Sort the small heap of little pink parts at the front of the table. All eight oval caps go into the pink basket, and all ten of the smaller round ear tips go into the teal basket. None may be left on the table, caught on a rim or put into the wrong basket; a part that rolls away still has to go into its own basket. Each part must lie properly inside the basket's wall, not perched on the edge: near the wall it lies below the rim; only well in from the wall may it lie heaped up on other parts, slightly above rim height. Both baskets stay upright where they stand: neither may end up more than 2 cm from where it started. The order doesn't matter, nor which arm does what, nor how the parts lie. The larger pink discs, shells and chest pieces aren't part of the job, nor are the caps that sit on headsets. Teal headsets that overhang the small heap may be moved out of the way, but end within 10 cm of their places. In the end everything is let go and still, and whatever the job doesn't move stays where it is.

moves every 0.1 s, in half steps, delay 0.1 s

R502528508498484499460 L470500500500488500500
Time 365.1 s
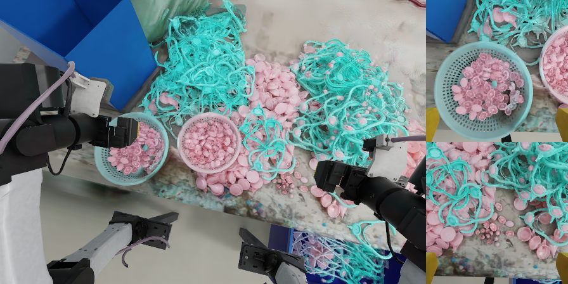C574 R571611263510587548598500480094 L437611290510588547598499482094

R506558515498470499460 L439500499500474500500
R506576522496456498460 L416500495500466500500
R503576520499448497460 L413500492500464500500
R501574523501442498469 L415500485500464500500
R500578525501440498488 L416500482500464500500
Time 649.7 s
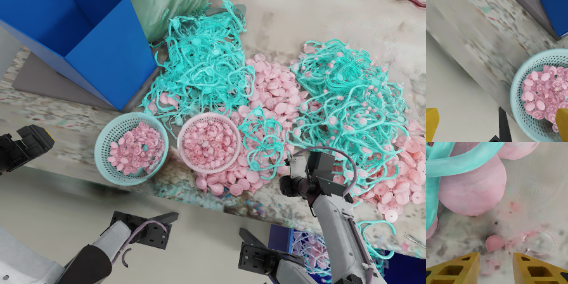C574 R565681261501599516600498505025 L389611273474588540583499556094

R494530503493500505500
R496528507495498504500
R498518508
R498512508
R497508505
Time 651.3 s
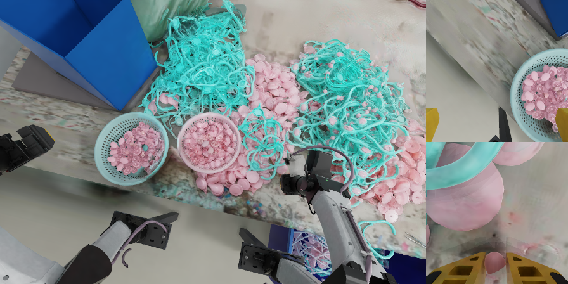C574 R565682262501598518600498504014 L389611273474588540583499556094

R505392521514498496500
R509430534516498495500
R504466518510498499500
R502476513505498498500
R503476515508498498500
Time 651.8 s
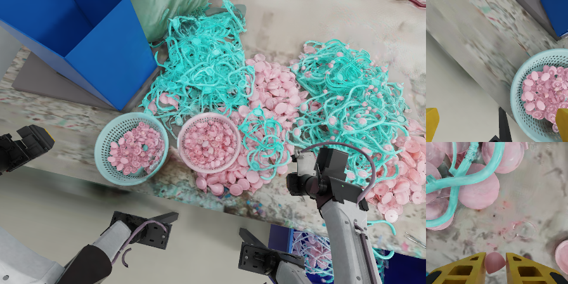C574 R565669263502598521600497504014 L389611273474588540583499556094

R503476515508498498500
R502478513508498498500
R500484509
R500488504
R499494502
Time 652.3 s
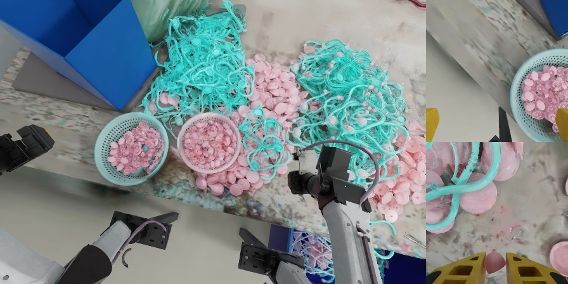C574 R566667264503597524600496504014 L389611273474588540583499556094

hold
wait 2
R465472506501492503500
R433442511503486504500
R414440519507486504500
R415452522509490505500
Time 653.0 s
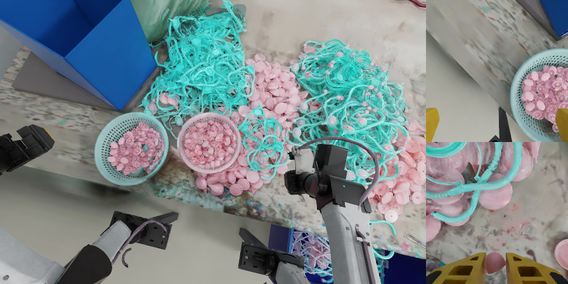C574 R559661265500597524599497511014 L389611273474588540583499556094

R417474514503494504500
R416488511500494504500
R417494514503496504500
R420500513501498503500
R420504513501498503500
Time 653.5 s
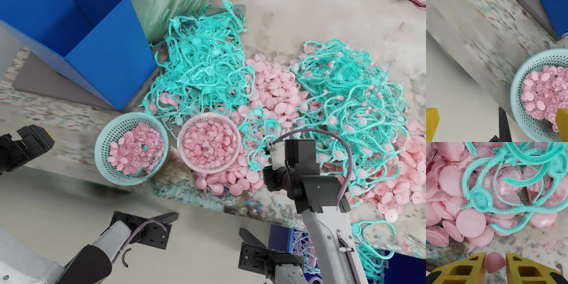C574 R538655268493596528597501523014 L389611273474588540583499556094

R420506518501498503500
R422510519499498502500
R421512521500498500500
R421512521500498500500
R421512521501498498500
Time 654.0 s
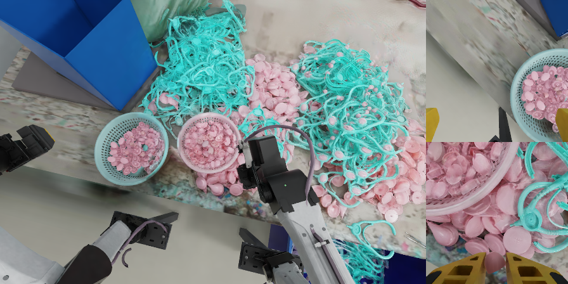C574 R520654270487595529595503532014 L389611273474588540583499556094

R421514521501496498500
R421514521501496498500
R421514521501496498500
R421514521503496499500
R419514520503496499500
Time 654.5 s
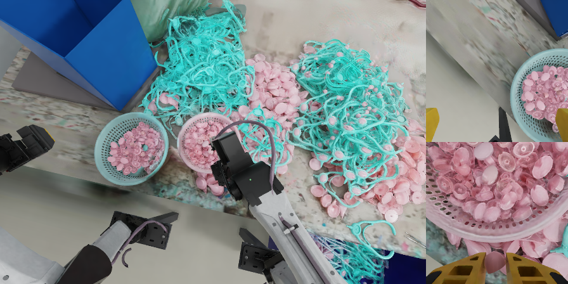C574 R504654273483594529592505540014 L389611273474588540583499556094

R419514520503496499500
R418516521501496498500
R416516520501494498500
R416518520503494499500
R416518520503494499500
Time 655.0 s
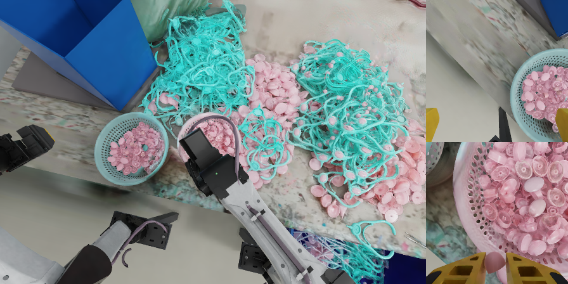C574 R486653276478593529588506547014 L389611273474588540583499556094

R416518520504494497500
R414520519504494497500
R415522518504494497500
R415522518502492496500
R417524519502492496500
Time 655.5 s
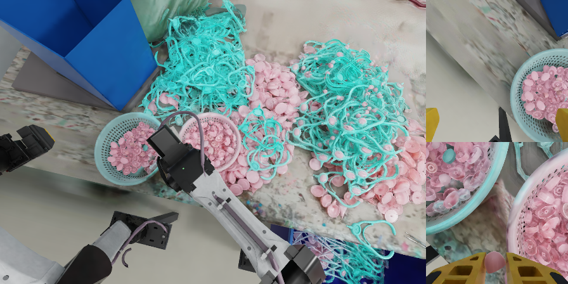C574 R467653279472592529583507555014 L389611273474588540583499556094

R416526516502492496500
R417528514502492496500
R416528511502492496500
R415532513500492496500
R415534513500490496500
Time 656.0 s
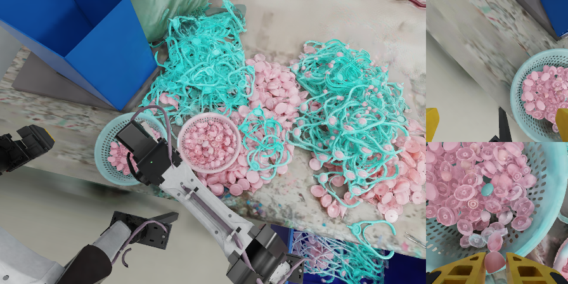C574 R447652283467590529577508563014 L389611273474588540583499556094

R415538513502490496500
R419550511502490496500
R425558507502488496500
R436564504500488496500
R448562504498490495500
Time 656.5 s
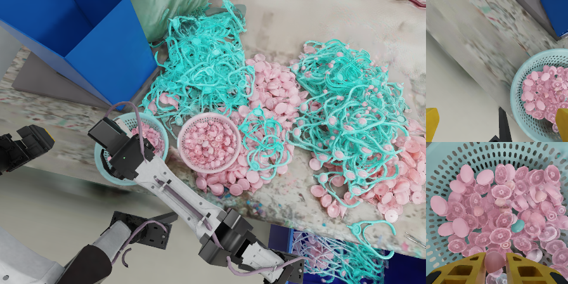C574 R431655286463588529573508568014 L389611273474588540583499556094

R465552501498494495500
R473552499498494495500
R480554496498496495500
R481558494498496492500
R481560494498496492500
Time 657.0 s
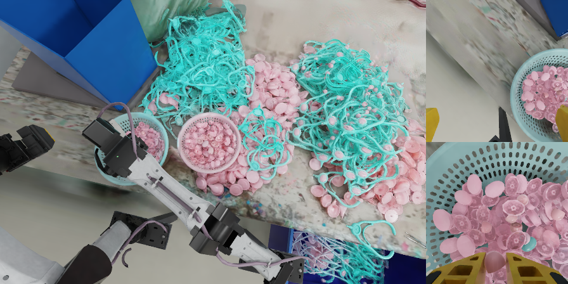C574 R426658287462588529571508570014 L389611273474588540583499556094

R482562495497496494500
R487560495497496494500
R486556497498498495500
R487560495498498492500
R490562493496498491514
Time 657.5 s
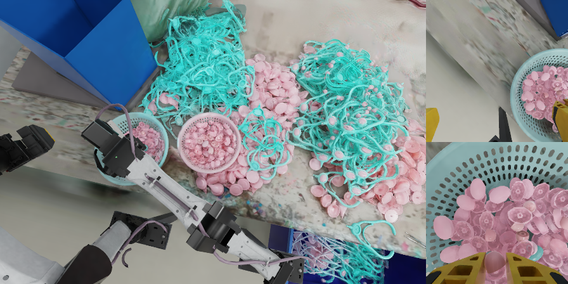C574 R424660287461587529570508571014 L389611273474588540583499556094

R490558493496498491512
R493546492497498494507
R494540494497498494500
R495540493497498494500
R495540493498498495500
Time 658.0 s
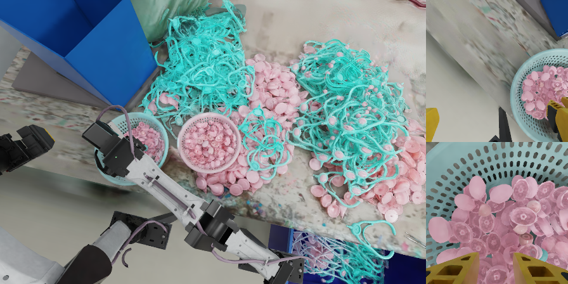C574 R423663287462588528570508571026 L389611273474588540583499556094

R497538494498498495500
R501532494497498494500
R505524496497500494500
R505516498
hold
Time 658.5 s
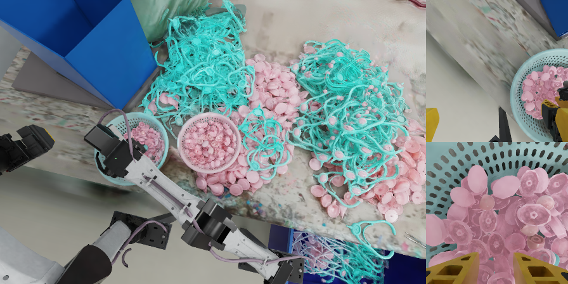C574 R423669286464590526570507572026 L389611273474588540583499556094

R499490502
R499490502
R499490502
R498490504
R498490504
R499492502
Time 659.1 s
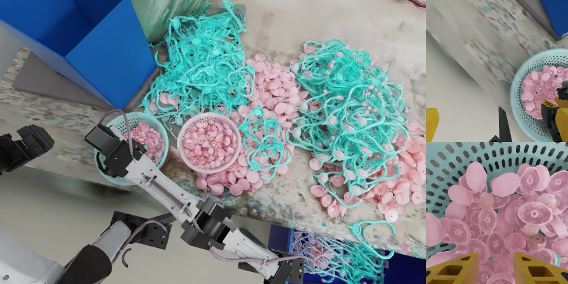C574 R423668286464589526569507572026 L389611273474588540583499556094

hold
hold
R513456493505500507534
R525414484511500513534
R537370474513500518517
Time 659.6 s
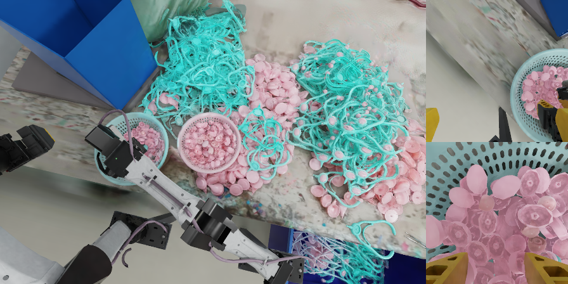C574 R424669285464589526569507572059 L389611273474588540583499556094

R536324476520500527500
R524358486515500522500
R516418491513500518500
R510478494512500516500
R514510492506500506500
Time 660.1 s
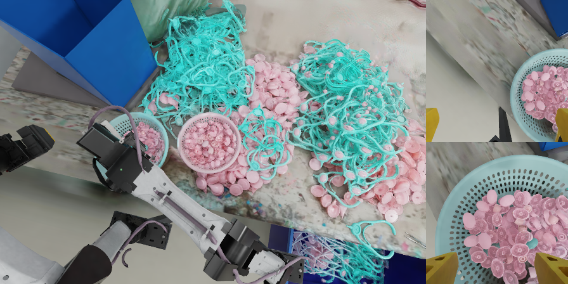C574 R426646283450578536568510573060 L389611273474588540583499556094

R516500491
R512476495
R508468498504500505500
R508468498504500505500
R508466498504500505500
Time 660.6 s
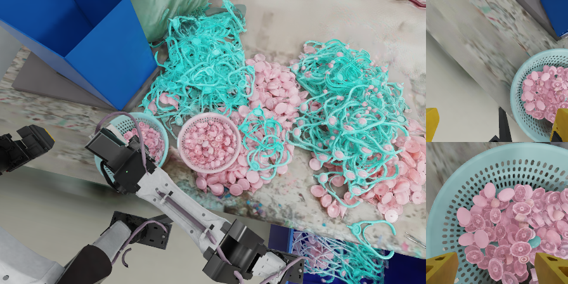C574 R427650282451580535568510572060 L389611273474588540583499556094

R506472497504500505500
R505484498
hold
R502510501
R502510501
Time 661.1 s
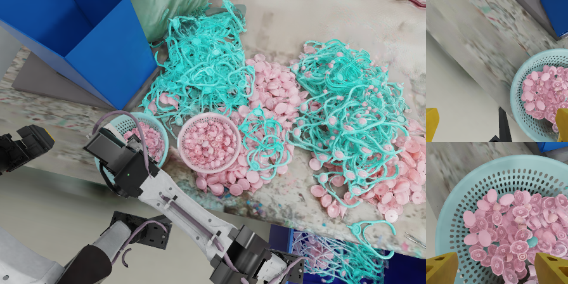C574 R428645282449577537568510573060 L389611273474588540583499556094

R502508501
R501508503
R499504502
hold
hold
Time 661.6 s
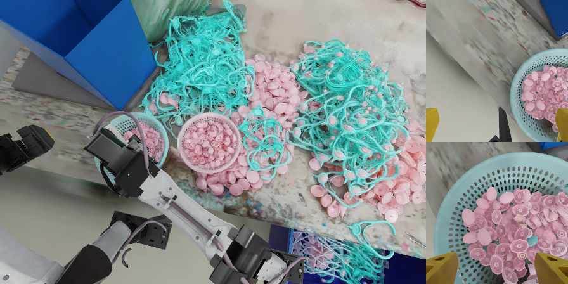C574 R428646282449578537568510573060 L389611273474588540583499556094

hold
hold
hold
hold
hold
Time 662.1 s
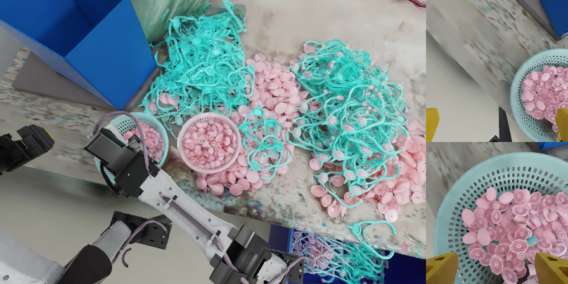C574 R428646282449578537568510573060 L389611273474588540583499556094

hold
hold
hold
hold
hold
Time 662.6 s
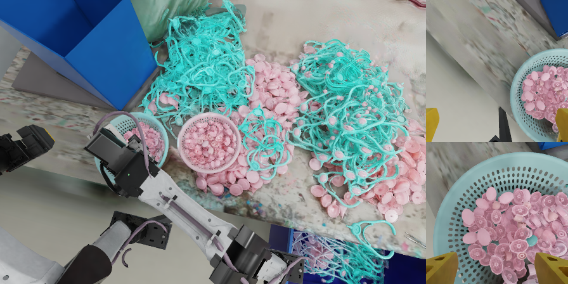C574 R428646282449578537568510573060 L389611273474588540583499556094

done
